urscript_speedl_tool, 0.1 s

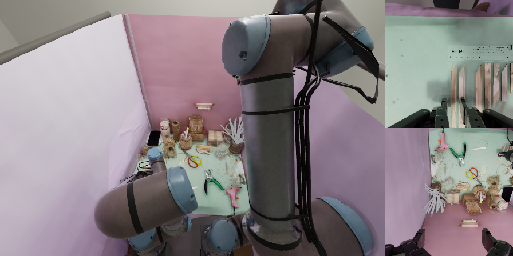R 213 267 493, 3 89 46, -100 1 5, 88. L -187 964 457, 0 100 0, -99 0 10, 22. Camera 987, 1 71 70, 100 -1 0

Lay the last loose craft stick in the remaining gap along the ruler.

speedl(in_tool([0.000, 0.000, 0.000, 0.00, 0.00, 0.00]), a=5) # right
rq_move(0) # right
speedl(in_tool([0.001, -0.010, -0.016, 0.00, 0.00, 0.00]), a=5) # left
rq_move(190) # left
